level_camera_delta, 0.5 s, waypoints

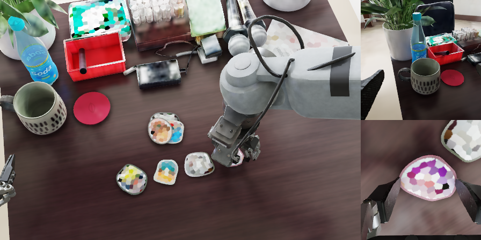R 113 886 329, 0 100 1, -87 0 50, 68. L -337 675 252, 7 28 96, 100 -2 -7, 100. Camera 908, 0 91 42, 100 0 0

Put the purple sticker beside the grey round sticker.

R505510497500500500493
